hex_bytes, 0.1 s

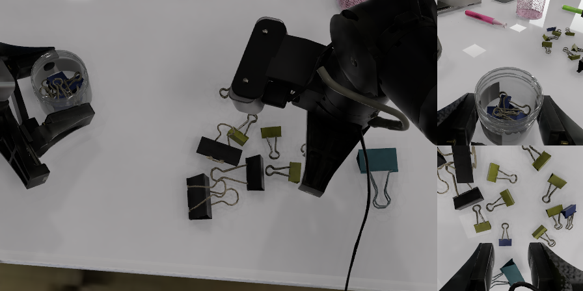R 135 796 302, -4 100 6, 35 -4 94, 30. L -109 825 348, 78 41 47, 52 -2 -85, 50. Camera 853, 5 94 33, 100 -5 0

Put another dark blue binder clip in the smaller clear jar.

800800800800800800A84800800800800800800833
